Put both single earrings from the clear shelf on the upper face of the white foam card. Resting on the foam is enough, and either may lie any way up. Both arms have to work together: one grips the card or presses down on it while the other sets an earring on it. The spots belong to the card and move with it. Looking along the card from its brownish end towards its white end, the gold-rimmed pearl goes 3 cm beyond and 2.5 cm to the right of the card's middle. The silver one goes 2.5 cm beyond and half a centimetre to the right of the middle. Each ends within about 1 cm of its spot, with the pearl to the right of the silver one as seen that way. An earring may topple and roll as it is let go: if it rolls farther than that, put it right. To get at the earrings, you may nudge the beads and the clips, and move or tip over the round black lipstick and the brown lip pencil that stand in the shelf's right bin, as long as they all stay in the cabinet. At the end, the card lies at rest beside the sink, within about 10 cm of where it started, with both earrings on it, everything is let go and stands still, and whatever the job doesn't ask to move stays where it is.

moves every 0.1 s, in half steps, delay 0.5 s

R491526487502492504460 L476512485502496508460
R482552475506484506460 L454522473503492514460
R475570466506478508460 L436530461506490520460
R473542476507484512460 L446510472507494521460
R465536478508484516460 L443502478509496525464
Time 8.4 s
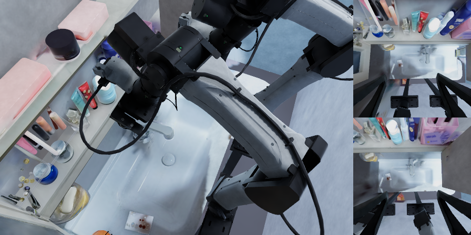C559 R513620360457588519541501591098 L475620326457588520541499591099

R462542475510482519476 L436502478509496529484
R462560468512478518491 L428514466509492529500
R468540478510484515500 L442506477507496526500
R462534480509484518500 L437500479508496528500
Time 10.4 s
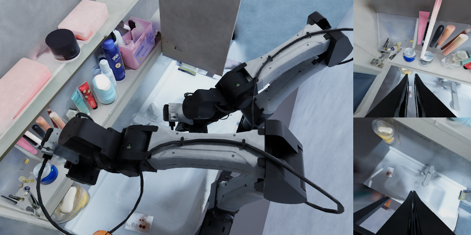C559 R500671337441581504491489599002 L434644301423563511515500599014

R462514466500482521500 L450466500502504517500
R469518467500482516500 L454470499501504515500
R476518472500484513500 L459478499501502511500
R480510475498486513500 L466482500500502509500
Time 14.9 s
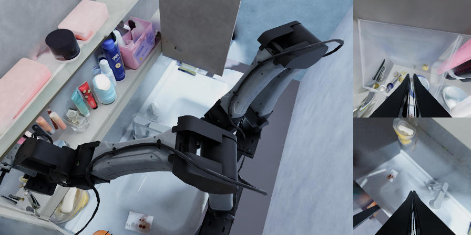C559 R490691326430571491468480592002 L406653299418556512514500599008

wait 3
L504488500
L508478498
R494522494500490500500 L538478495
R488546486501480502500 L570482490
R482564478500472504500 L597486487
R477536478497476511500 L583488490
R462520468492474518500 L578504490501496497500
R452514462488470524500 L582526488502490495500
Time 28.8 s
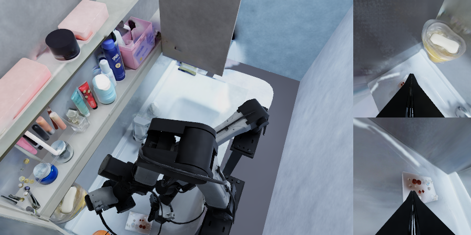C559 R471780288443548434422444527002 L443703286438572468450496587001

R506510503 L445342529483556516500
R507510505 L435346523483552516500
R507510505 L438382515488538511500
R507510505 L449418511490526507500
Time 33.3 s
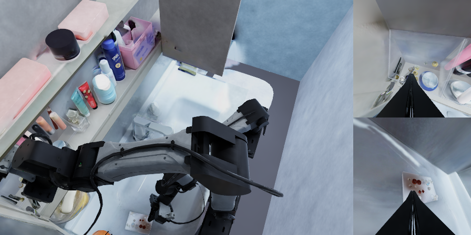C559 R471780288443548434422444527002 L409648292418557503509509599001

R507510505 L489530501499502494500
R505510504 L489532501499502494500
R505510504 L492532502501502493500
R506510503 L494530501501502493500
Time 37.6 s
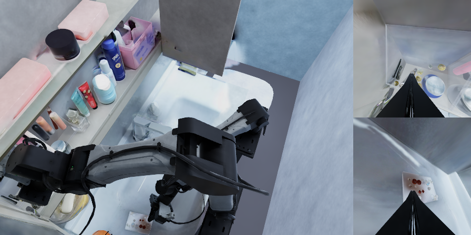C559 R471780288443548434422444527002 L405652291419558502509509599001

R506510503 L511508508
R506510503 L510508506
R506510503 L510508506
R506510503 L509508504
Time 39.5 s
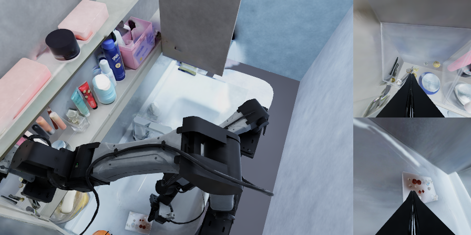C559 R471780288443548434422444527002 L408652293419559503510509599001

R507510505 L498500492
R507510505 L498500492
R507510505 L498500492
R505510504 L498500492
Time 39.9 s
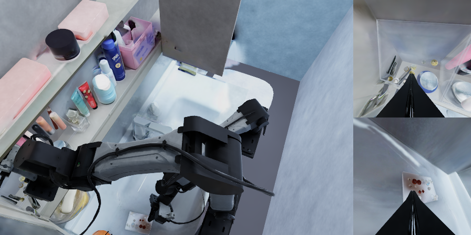C559 R471780288443548434422444527002 L408653294419559504511509599001

R505510504 L498500492
R507510505 L496494493
R507510505 L496488493
R506510503 L497490495
R505510504 L496488493
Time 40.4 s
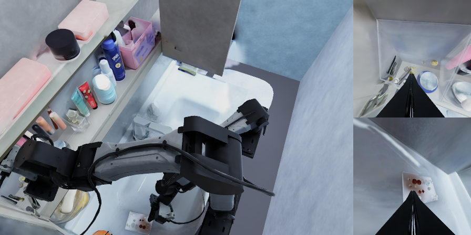C559 R471780288443548434422444527002 L408653294419559504511508599001

R506510503 L495490496
R506510503 L495494496
R507510505 L495494496
R507510505 L496494493
R507510505 L496496493
R506510503 L496496493
R505510504 L497496495
R506510503 L497496495
R507510505 L498496496
R507510505 L498496496
R507510505 L496496497
R506510503 L497496499
R505510504 L497496495501498502510
R505510504 L499496489501498502510
R506510503 L499496485501498502514
R506510503 L498496488501500502509
R507510505 L499496489501502502505
R507510505 L500498496
R507510505 L500498496
R505510504 L500498496
R505510504 L500498496
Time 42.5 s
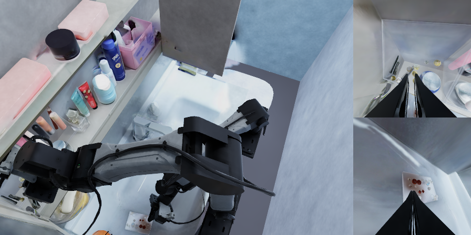C559 R471780288443548434422444527002 L408653292419558502509509599016

R506510503 L500498496
R506510503 L500498496
R507510505 L498498496
R507510505 L498498496
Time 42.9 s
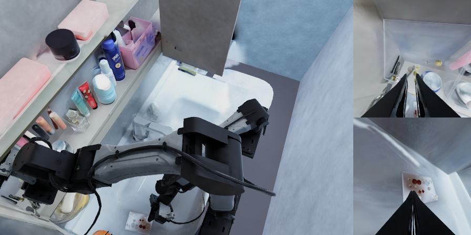C559 R471780288443548434422444527002 L408653292419558503509508599019

R507510505
R505510504
R505510504
R507510505
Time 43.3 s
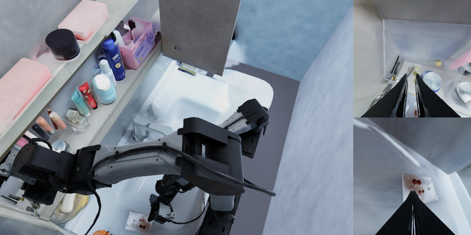C559 R471780288443548434422444527002 L408653292419558504510508599019

R506510503
R507510505
R507510505
R506510503 L499490498
R505510504 L499480498
R506510503 L496480497
R507510505 L492480498
R507510505 L489482497500498500490
R506510503 L485484497501498502490
R506510503 L483484498499500503491
R506510503 L479486500
R507510505 L480486501
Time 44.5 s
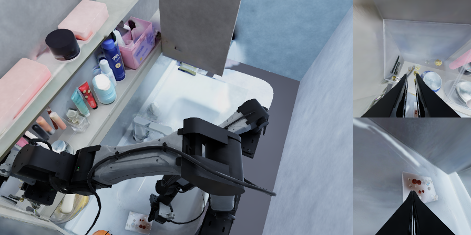C559 R471780288443548434422444527002 L408653291419559504511508599019

R506510506 L481484503
R506510503 L481484503
R506510503 L481484503
R507510505 L481484503
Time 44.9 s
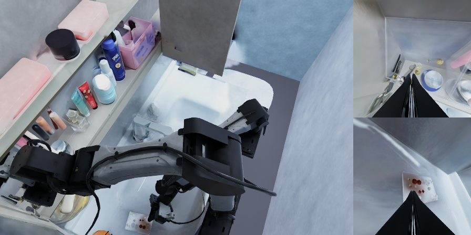C559 R471780288443548434422444527002 L408653291420560503510508599003

R506510503 L484484504501500506500
R507510505 L488486504501500506500
R506510503 L491486505
R506510503 L493486504
R505510504 L493486504
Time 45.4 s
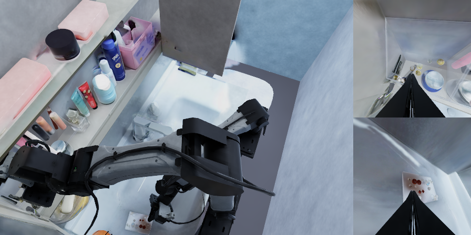C559 R471780288443548433422444527002 L408653290420560503510509599002

R506510506 L493486504
R507510505 L493486504
R506510503 L495488503
R507510505 L495488503
R506510503 L496488500
R506510503 L496490500
R507510505 L497490499
R506510503 L498494501
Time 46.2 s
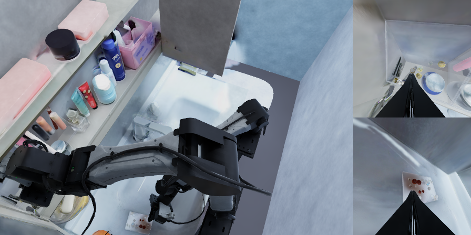C559 R471780288443548433422444527002 L407653290420560503510509599002

R507510505 L498494501
R506510503 L501496502
R507510505
R506510503
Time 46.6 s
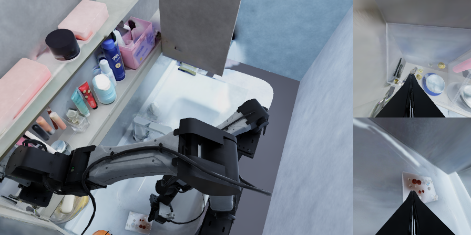C559 R471780288443548433422444527002 L406652290419559503510509599002

R507510505
R506510503 L502498499502500499513
R506510503 L502498499500500500513
R506510503 L501498502500500500507
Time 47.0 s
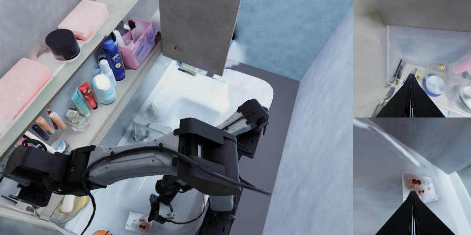C559 R471780288443548433422444527002 L406651290419558503510509599002

R507510505
R507510505
R505510504
R505510504
R506510503
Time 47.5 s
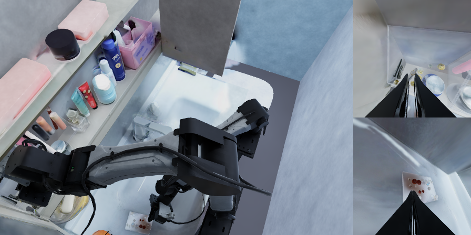C559 R471780288443548433422444527002 L406651290419558503510508599014

R506510503
R507510505
R507510505
R506510503
R506510503
R505510504
R506510503 L501502502500500500494
R507510505 L502504504500500500494
R507510505 L500506504
R506510503 L500510504
R505510504 L500512504
R506510503 L500514504
R507510505 L500514504
R506510503 L500514504
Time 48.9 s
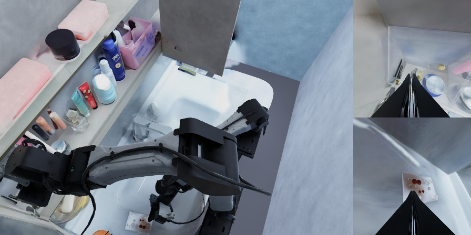C559 R471780288443548433422444527002 L406651290419558503509509599007

R507510505 L502514504
R507510505 L501516502
R506510503 L501516502
R505510504 L503516501
R506510503 L503514501
R507510505 L501510502
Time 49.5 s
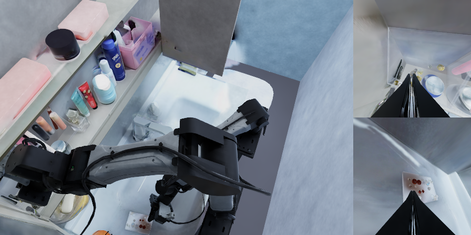C559 R471780288443548433422444527002 L406651291418558503509509599007

R507510505 L501508502
R507510505 L500506500
R506510503 L500506500
R505510504 L500506500
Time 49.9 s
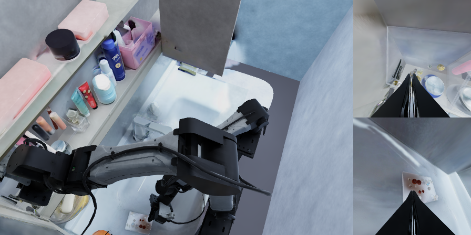C559 R471780288443548433422444527002 L406652291418558503509509599007

R506510503 L499506498
R506510503 L500506500
R507510505 L499504498
R506510503
R506510503
R506510503
R507510505
R507510505 L500500500
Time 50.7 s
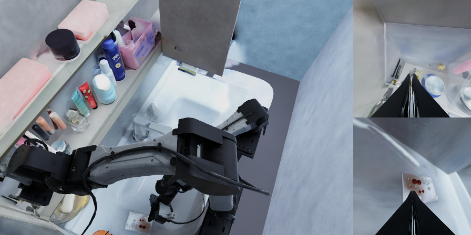C559 R471780288443548433422444527002 L406653291419558503510509599007

R506510503 L500502500
R505510504
R507510505
R507510505 L500502500500500500514
R506510503 L500502500500500500514
R505510504 L500502500500500500508
R506510503
R506510503
R507510505
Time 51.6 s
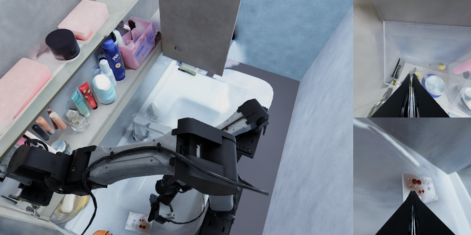C559 R471780288443548433422444527002 L406653291419558503510509599010

R507510505 L500500500503500501494
R507510505 L497498499503498501494
R505510504 L491498500509496504500
R505510504 L486496499513492507500
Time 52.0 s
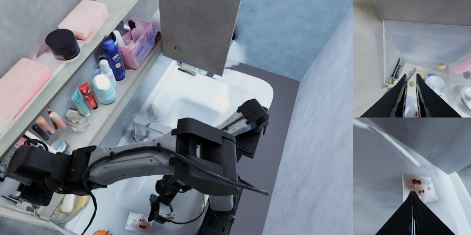C559 R471780288443548433422444527002 L406653291419558503510509599020

R506510503 L481496499514492509500
R506510503 L479496500514492509500
R507510505 L485496501512494505500
R505510504 L489496501509496504500
R506510503 L496496500
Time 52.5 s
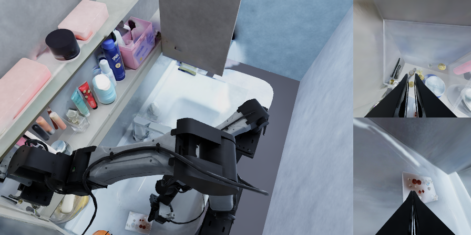C559 R471780288443548433422444527002 L405653291418558503508507599015

R506510503 L497496499
R507510505 L497496499
R507510505 L498496501
R506510503 L498496501
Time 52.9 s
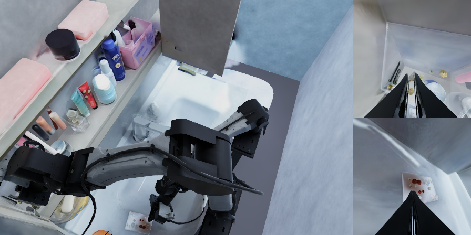C559 R471780288443548433422444527002 L403653291416555503505502600015

R505510504 L498496501
R507510505 L498496501
R507510505 L498496501
R506510503 L498496501
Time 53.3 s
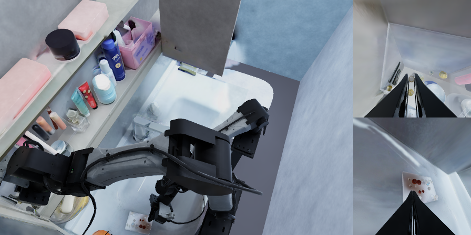C559 R471780288443548433422444527002 L403653291416554503504500600015

R506510503 L498496501
R507510505
R507510505 L497496499
R506510503 L497496499
R505510504 L499496498
R506510503 L499496498
R506510503
R507510505 L499496498
R507510505 L499496498
R506510503 L499496498
R505510504
R506510503
R507510505
R506510503
R506510503 L500500500498500501492
R507510505 L500500500498500501492
R506510503
R506510503
R506510506
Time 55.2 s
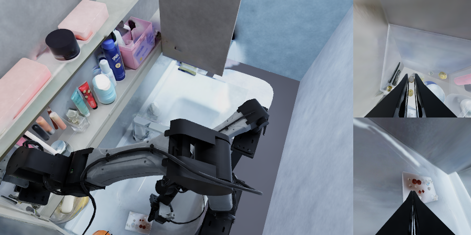C559 R471780288443548433422444527002 L402653291416554503504499600015

R507510505
R506510503
R506510503
R507510505
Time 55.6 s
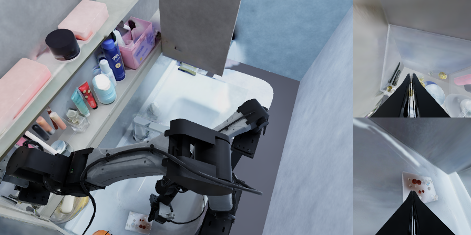C559 R471780288443548433422444527002 L402653291416554503504499600007

R507510505
R506510503
R505510504
R506510503
R507510505
R506510503 L503492501
R506510503 L505482502
R507510505 L512480501
R507510505 L516476500
R507510505 L545474499
R505510504 L574474499
R505510504 L598476497
R506510503 L572478498
R506510503 L573506497501494493500
R507510505 L573522497501492493500
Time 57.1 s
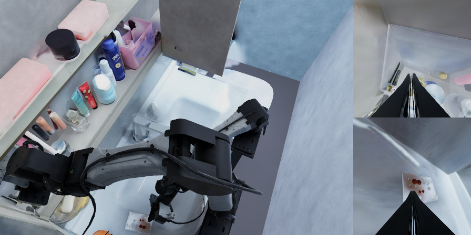C559 R471780288443548433422444527002 L403653291416554503504500600007

R506510503 L590536495502488490500
R507510505 L582544501504482491500
R507510505 L565550504505474493500
R506510503 L554562503507470492500
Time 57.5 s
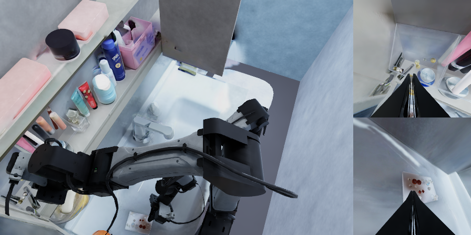C559 R471780288443548433422444527002 L414649291415552504505500600007

R505510504 L545572499506464490500
R507510505 L536568495506460494500
R506510503 L527564495506458494500
R507510505 L528578492507458492500
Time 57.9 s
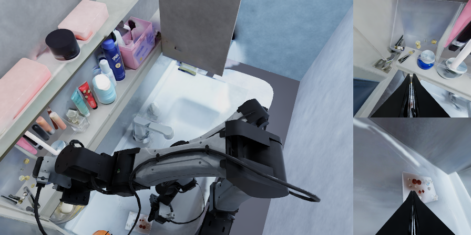C559 R471780288443548433422444527002 L426656291418557500500500600007

R507510505 L528584489507456492500
R506510503 L532584488507458492500
R505510504 L529582487507456492500
R507510505 L528582485508456494500
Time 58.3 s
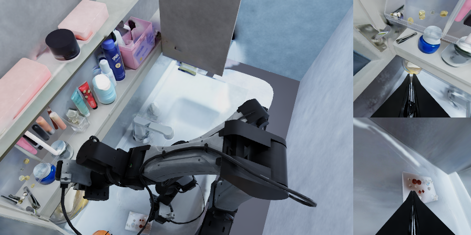C559 R471780288443548433422444527002 L434668293422562491487498599007

R506510503 L528582485506458494500
R506510503 L529584482506458494500
R507510505 L528586480508458494500
R507510505 L527584479509458495500
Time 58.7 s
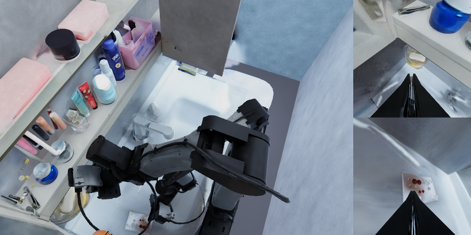C559 R471780288443548433422444527002 L438681294429568480471497596007

R507510505 L527584479507458496500
R505510504 L525582482507458496500
R505510504 L523578483507460496500
R506510503 L519576485507460496500
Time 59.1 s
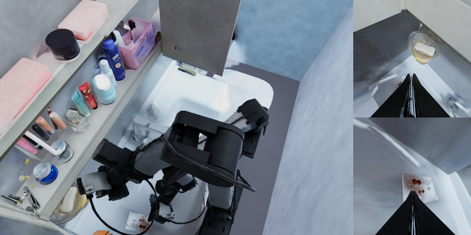C559 R471780288443548433422444527002 L441695293437572471454496589007

R506510503 L517576484507460496500
R506510503 L521578484506460494500
R505510504 L526582484505460493500
R507510505 L529584482502458492500
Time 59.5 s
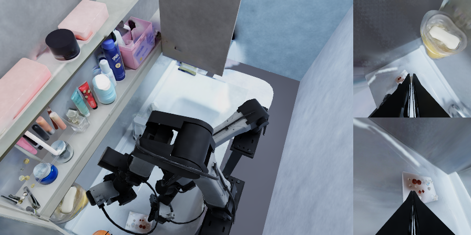C559 R471780288443548433422444527002 L446711291447577464439495579007

R506510503 L529582482502460490500
R507510505 L534584484500460487500
R506510503 L538586486498458483500
R507510505 L541580487497460481500
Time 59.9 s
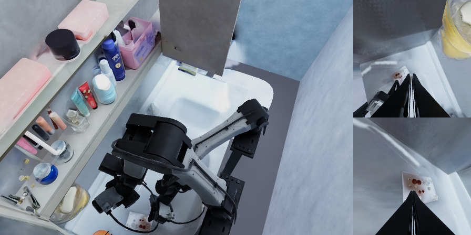C559 R471780288443548433422444527002 L447724290456581461426493567007

R507510505 L546582489495460478500
R507510505 L553584492493460474500
R505510504 L554574494492464472500
R505510504 L561576495492464468500
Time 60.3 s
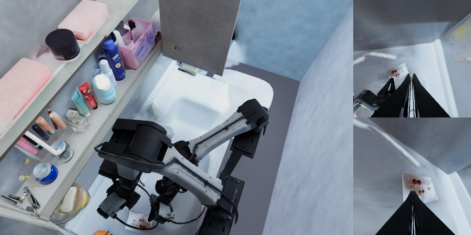C559 R471780288443548433422444527002 L447737290465583458416491553007

R507510505 L565572495491464466500
R506510503 L564570493492466468500
R507510505 L569546488492474468500
R506510503503502496505 L574534485490478469500
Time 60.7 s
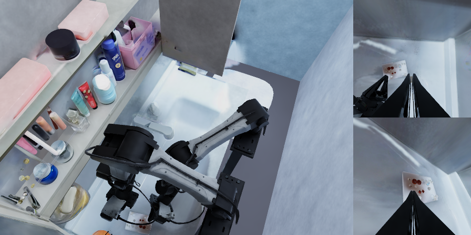C559 R471780288443548433422444527002 L446750292475585454407493536007

R506510503503502496505 L568530487491480471500
R505510504 L560532489492482472500
R506510506 L563530487491484471500
R507510505 L565524486489486472500
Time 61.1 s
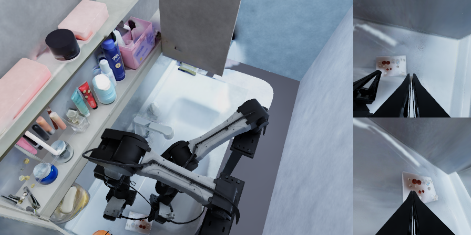C559 R471780288443548433422444527002 L446762294487587452402498522007

R507510505 L562518485490488473500
R506510503 L562516485490488473500
R505510504 L560516486490488473500
R505510504 L560516486490488473500
